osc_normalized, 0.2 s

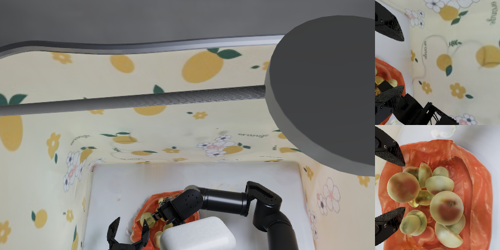R 336 116 82, 30 17 -94, -57 82 -3, 88. L 268 231 227, 96 -12 -27, -12 -99 2, 92. Camera 46 1 1375, 47 1 -88, -3 -100 -2

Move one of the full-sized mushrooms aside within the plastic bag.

[0.010, 0.006, -0.039, 0.000, 0.000, 0.000, -0.81, 0.000, 0.000, 0.000, 0.000, 0.000, 0.000, -1.00]
